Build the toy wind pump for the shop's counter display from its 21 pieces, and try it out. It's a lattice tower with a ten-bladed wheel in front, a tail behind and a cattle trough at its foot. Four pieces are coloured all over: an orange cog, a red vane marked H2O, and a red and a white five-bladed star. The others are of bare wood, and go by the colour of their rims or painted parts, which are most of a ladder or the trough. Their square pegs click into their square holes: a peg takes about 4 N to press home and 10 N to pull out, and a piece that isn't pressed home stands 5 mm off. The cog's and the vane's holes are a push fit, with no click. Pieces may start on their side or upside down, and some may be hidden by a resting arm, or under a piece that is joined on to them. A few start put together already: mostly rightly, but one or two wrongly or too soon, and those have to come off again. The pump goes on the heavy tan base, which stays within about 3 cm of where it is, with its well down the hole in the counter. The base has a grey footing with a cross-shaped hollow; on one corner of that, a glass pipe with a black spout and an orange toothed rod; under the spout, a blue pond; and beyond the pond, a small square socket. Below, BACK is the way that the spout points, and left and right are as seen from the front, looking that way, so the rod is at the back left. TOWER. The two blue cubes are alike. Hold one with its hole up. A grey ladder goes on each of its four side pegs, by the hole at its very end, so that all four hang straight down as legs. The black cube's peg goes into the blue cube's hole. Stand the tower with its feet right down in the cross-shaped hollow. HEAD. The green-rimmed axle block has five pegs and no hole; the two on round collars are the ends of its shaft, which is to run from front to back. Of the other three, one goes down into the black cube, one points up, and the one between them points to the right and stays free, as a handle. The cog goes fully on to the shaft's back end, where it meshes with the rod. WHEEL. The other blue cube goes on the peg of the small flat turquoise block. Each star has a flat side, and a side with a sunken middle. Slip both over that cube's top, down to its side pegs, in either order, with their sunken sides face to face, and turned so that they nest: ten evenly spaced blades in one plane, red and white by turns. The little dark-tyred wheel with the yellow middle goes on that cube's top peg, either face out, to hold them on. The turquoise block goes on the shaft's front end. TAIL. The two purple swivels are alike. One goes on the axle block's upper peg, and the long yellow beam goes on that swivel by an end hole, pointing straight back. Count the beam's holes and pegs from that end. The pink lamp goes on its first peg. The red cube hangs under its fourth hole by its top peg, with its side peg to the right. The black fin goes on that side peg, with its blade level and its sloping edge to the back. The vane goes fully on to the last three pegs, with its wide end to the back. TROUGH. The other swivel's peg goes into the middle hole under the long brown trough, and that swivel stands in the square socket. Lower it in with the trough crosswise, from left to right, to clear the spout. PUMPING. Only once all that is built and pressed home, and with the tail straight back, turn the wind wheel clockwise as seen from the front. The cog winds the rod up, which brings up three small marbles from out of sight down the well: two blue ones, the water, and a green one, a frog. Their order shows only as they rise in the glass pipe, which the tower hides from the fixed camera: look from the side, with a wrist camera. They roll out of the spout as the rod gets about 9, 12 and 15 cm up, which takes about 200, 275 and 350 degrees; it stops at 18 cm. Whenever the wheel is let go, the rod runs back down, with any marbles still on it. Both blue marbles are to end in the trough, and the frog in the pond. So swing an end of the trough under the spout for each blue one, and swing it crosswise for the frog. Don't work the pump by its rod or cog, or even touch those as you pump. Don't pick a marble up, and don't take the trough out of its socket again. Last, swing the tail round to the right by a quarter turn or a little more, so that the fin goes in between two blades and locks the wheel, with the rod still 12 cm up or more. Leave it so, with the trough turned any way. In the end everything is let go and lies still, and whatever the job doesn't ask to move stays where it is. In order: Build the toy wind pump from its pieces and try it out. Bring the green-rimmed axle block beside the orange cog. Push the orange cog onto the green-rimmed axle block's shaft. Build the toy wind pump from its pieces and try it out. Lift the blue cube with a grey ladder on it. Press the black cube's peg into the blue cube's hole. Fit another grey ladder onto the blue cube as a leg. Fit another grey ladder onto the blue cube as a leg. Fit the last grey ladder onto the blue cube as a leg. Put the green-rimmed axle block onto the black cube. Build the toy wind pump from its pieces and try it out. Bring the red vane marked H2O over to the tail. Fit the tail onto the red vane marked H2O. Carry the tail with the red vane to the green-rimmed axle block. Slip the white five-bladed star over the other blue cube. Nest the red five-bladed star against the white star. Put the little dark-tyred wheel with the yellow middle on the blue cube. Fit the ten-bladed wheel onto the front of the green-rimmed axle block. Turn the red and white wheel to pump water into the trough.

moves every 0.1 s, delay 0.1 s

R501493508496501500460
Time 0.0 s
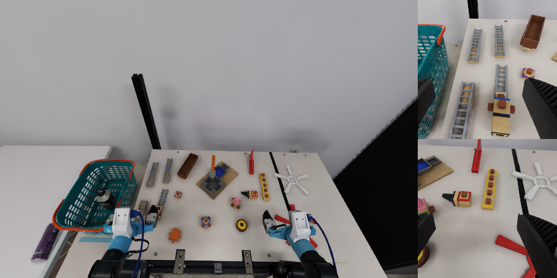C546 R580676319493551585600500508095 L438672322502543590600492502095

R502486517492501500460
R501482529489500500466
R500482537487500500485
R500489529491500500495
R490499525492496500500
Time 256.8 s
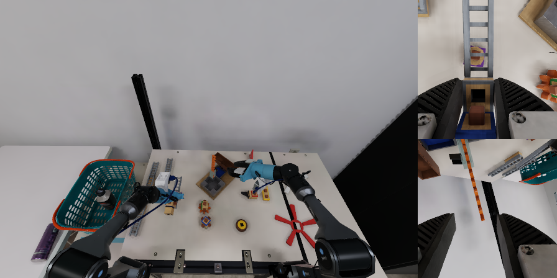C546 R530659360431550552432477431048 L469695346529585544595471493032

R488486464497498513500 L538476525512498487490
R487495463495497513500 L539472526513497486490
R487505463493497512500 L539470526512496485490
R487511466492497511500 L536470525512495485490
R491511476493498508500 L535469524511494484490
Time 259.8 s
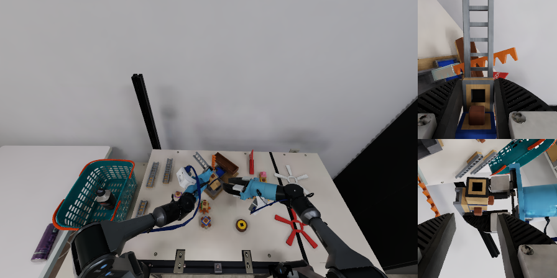C546 R523660341419539545441457431048 L505666363534534588545412517032

L502491502
L502491503
L502491503
L502491502
L502491502
L502491502
L502491503
L502491503
L502492502
L502493502
L502493502
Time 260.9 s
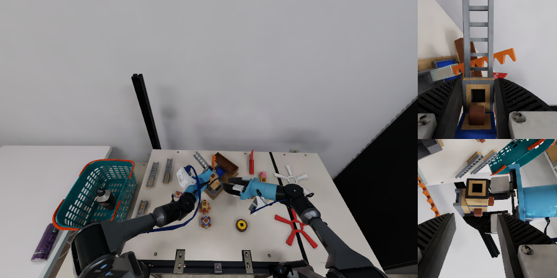C546 R523660341419539545441457431048 L505665363534533588545412516032

L502493502
L501493502
L501493502
L502493502
L502493502
L502493502
L502493502
L502493502
L501495502
L501497501
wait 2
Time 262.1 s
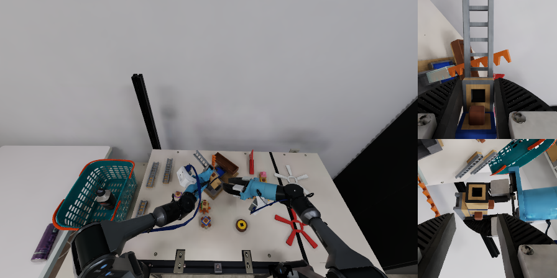C546 R523660341419539545441457431048 L505664363534532589545412515032

hold
R494504503
R487507506499499500500
R484509508
R485508509500499500500
R488504509
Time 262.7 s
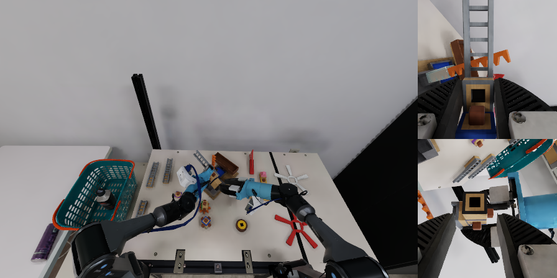C546 R518664342418540542443456431048 L506663364534532589545412514032

R491501508
R493499508
R493498508
R493498507
R493498507
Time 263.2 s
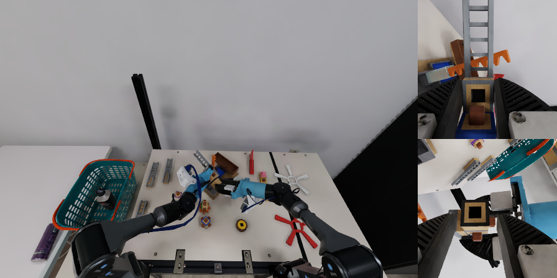C546 R514666343418540541443456431048 L506663364534532589545412514032

R495497506
R496497506
R497497506
R498496505
R499495505
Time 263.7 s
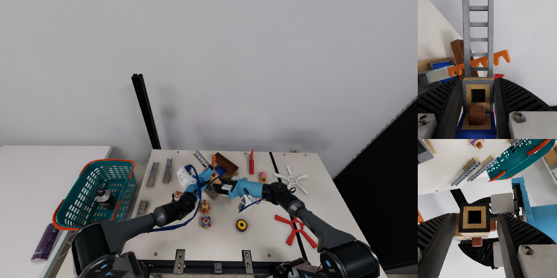C546 R513667344418540541443456431048 L506663364534532589545412514032

R500495504
R500495504
R500495504
R500496504
R500495504
R500495504
R500495504
R500495504
R500495504
R500497503
R500498501
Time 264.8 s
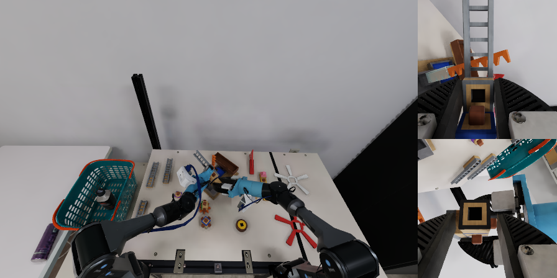C546 R513666345418540542443457430048 L506663364534532589545412514032

hold
hold
R500499500500500500460
R500499500500500500460
R500499500500500500467
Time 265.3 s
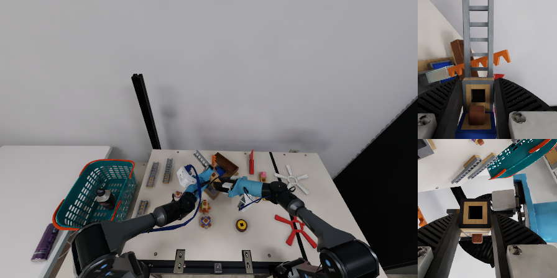C546 R513666345419540542443457430031 L505663364533531589545412514032

R500500500500500500469
R500500500500500500470
R500499500500500500470
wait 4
L500500500500500500517
L500500500500500500517
L500500500500500500514
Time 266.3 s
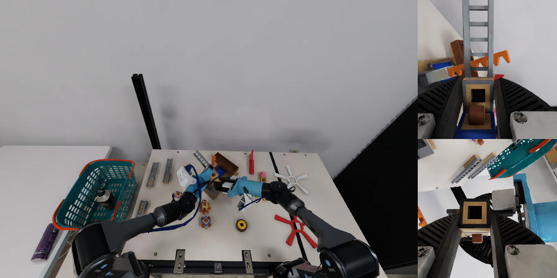C546 R513666346419540542443456431031 L506663364533531589545412514046

hold
hold
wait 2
L493496495
L487492491
L479487488500501501500
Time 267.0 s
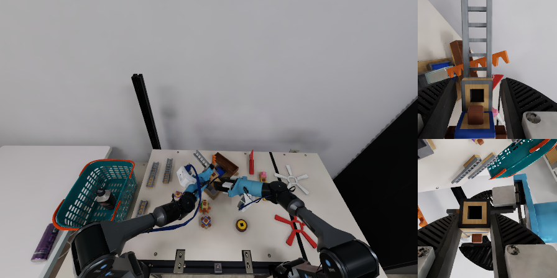C546 R513666346419540542443456431031 L504661363534530589544411514047

L474485486500501502500
L473483493504503507500
L473481500508504510500
L475480506512506514500
L478478508514507517500
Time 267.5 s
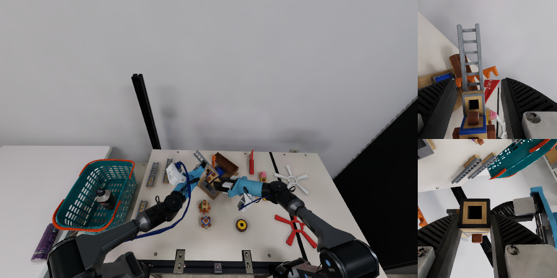C546 R513666346419540542443456431031 L495652362534525591551414504047

L481478508515509520500
L483479506514509521500
L485481504512510521500
L487482502511510522500
L488484501509510522500
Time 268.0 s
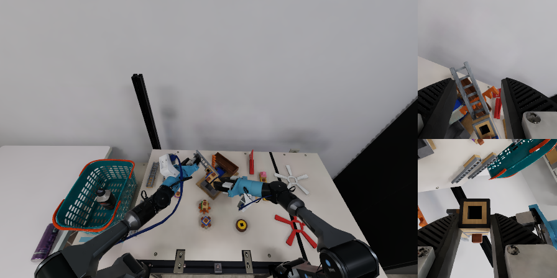C546 R513666346419540542443456431031 L488644366540517590571433481047

L487487500507510522500
L485494501503509523500
L483500502500508524500
L479509503496506523500
L476516504492504523500
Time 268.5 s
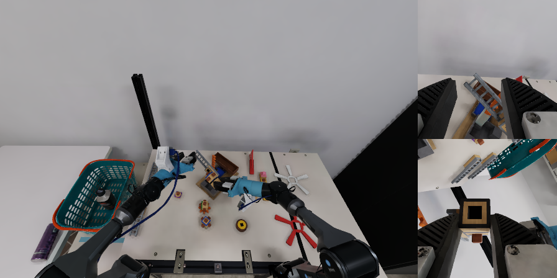C546 R513666346419540542443456431031 L483642367545526586585459468047

L472526506487501521500
L469534508483498519500
L477527506486498512500
L477528506486496509500
L476530507485495508500
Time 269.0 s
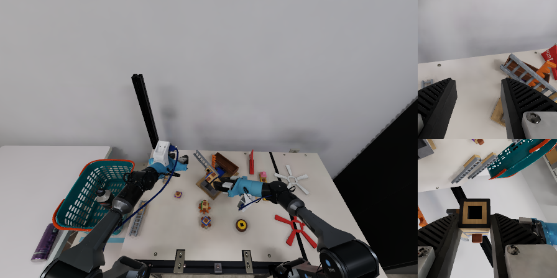C546 R513666346419540542443456431031 L474651370536549580593477472047

L478526506486495507500
L477530505485494507500
L476533505483494506500
L478531505485494505500
L478534503484494505500
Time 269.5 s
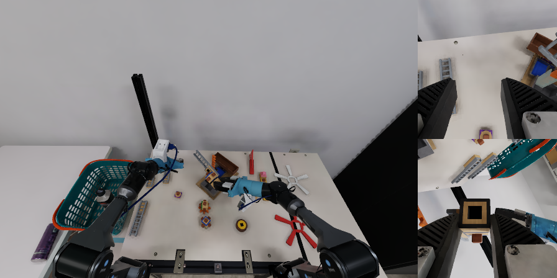C546 R513666346419540542443456431031 L465663374524567570597484482047

L478536503483493504500
L479534502485493504500
L479536501484493503500
L480539500483493503500
L481537500484494502500
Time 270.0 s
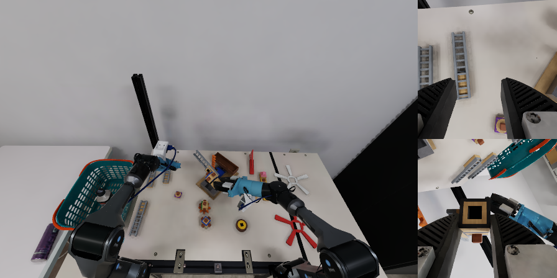C546 R513666346419540542443456431031 L458677376514582556599489493047

L483537497484494502500
L485534496486494502500
L487531496487495501500
L488526496489496501500
L490519496492496500500
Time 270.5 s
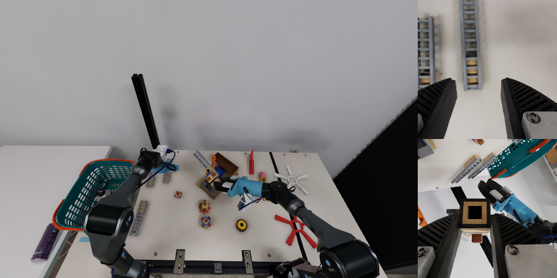C546 R513666346419540542443456431031 L452691377507591540600492500047

L493516496493497500500
L494513496494497500500
L494512496494497500500
L494511496495497500500
L495511496495497500500
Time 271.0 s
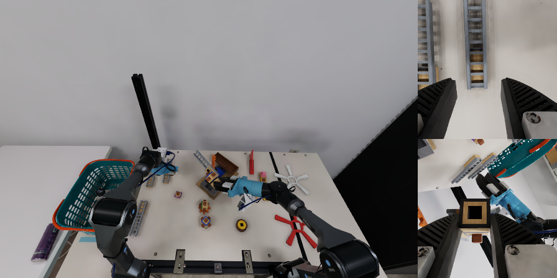C546 R513666346419540542443456431031 L451696376505594535600493502047

L495511496495497500500
L495510496495498499500
L496507496496498499500
L497505496497498499500
L498503497
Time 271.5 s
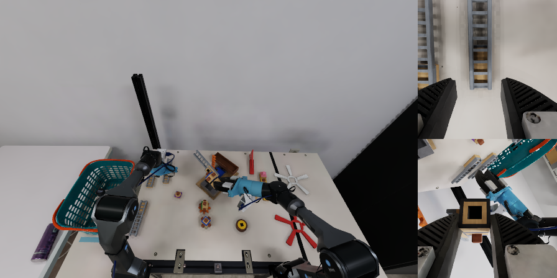C546 R513666346419540542443456431031 L450698376504595531600494504047

L498502497
L498502497
L498502497
L499503496
L499503496
L499503496
L499503496
L499503496
L499503497
L499502497
L500502498
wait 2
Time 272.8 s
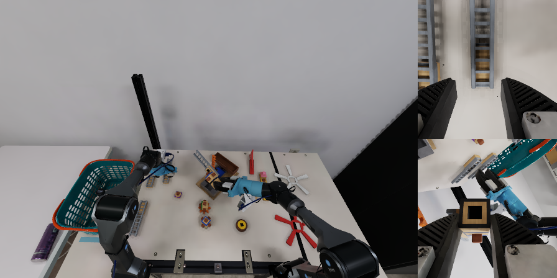C546 R513666346419540542443456431031 L449699376504595530600494505047

L502508501
L502515502
L502514502
L502515503
L502514504
L502514504
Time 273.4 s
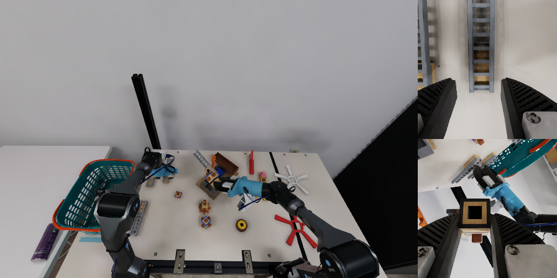C546 R513666346419540542443456431031 L449704376504596529600494505047

L502512504
L502511503
L502510503
L502510503
L501509503
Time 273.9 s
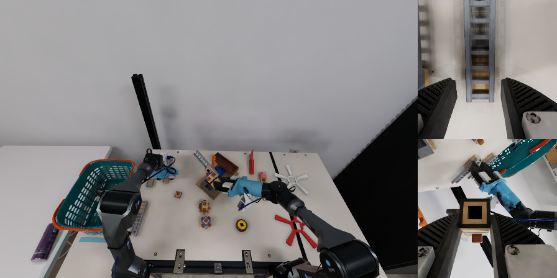C546 R513666346419540542443456431031 L449708377504596529600494505047

L501508502
L501506502
L501504501
L501503501
L501502501
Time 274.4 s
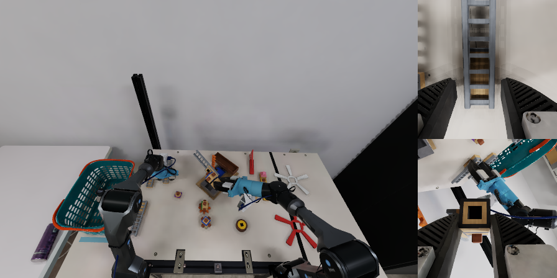C546 R513666346419540542443456431031 L449709378504596529600494505047

L501502500
L501502500
L501502500
L501501501
L501502501
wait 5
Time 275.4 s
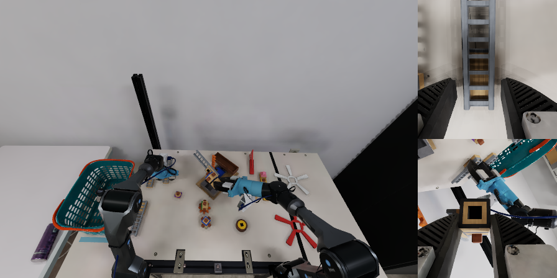C546 R513666346419540542443456431031 L450710378504595530600494505047

hold
hold
hold
L500500500501500500460
L500500500501500500460
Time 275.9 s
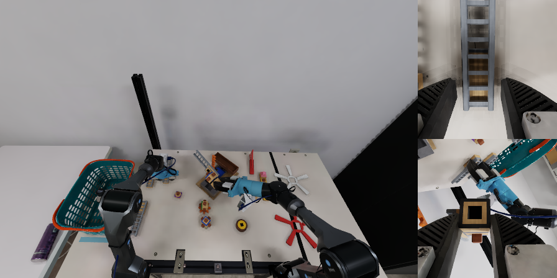C546 R513666346419540542443456431031 L450710378504595530600494506033

L500499500501500500468
L500499500500500500470
L500499500500500500470
L500499500501500500470
hold
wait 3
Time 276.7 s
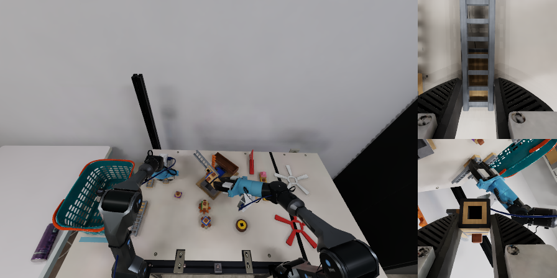C546 R513666346419540542443456431031 L450710378504595530600494505031

hold
hold
hold
R509488504504503502490 L500490500
R517475509508506503490 L500481500
